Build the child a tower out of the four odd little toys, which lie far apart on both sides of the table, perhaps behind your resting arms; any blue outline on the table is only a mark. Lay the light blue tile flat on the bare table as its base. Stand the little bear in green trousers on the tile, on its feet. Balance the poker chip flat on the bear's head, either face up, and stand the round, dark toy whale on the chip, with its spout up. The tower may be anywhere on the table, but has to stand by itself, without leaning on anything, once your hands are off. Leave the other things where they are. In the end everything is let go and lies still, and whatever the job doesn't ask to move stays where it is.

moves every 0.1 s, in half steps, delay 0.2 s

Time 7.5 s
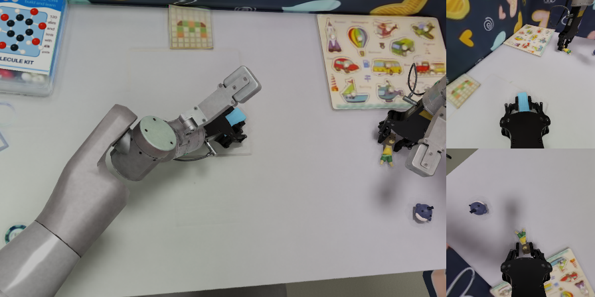C569 R620705328492599485410499544028e655602276 L542704335563561548560500420027e455657239

R490482503509510493500 L500498500502500499519
R482482509516520485500 L503496500502500499505
R465488507522528483500 L500488500
R456496509527538479500 L498480501
R448498503525548483500 L483474491497494500500
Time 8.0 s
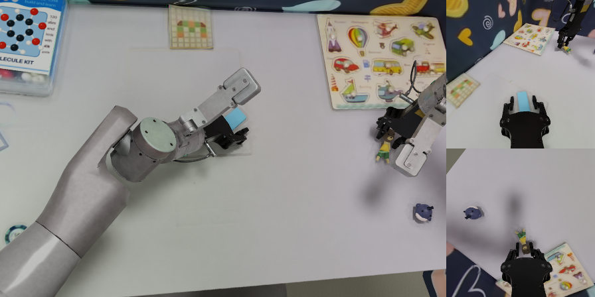C569 R618702329500600495416503555028e656600275 L542704335563561548560500420053e454657238

R440500502521552488500e468500531 L468470482494488502500
R438502499513562497500e465506530 L441476465492480503500
R437498501509568505500 L423482449488474504500
R438496503502568522500 L406492437484472505500
R444498501495568535500 L401492433485472504500
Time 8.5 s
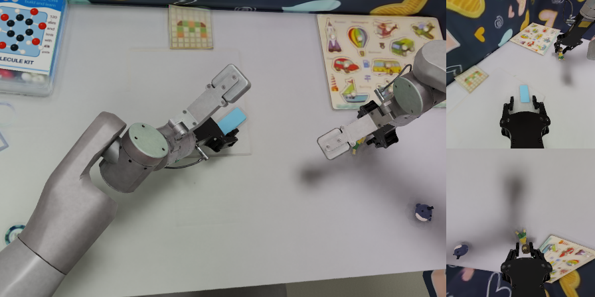C569 R605702331513599509456497590028e652601279 L533699330556565551569497428054e450656231

R465502505492558537500 L397498431485472504500
R478508502490544536500 L397500429485472504500
R493516501493528523500 L395500430488474504500
R500522500494514512500 L395500430488476504500
R500518497497506505500 L394502428489478506500e461428413
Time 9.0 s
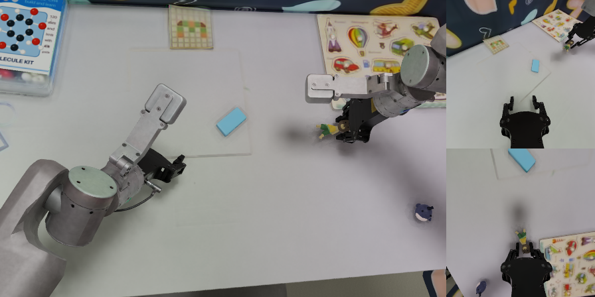C569 R593702333487599503505498600028e653609277 L507698313540574554585491449054e442651209

R500512500 L394502428492480506500e463416415
R499506498500500500524 L395504426493482508500
R500502500500500500524 L398504423492482509500
R500500500500500500517 L399504422493484511500
L400504423495484509500
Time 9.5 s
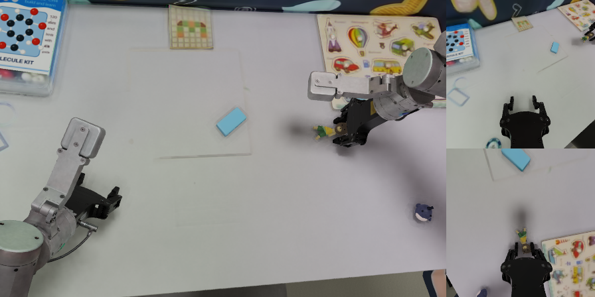C569 R593705332484599502510500600041e654612275 L480698296526579555594492466054e437634187

R498500501502500519500 L407504428495484509500
R497500500505500535500 L415502435497486510500
R509502498505506557500 L440500453498490507500
R508500497506506577500 L458502467498494504500
R526508497503508559500 L479500486
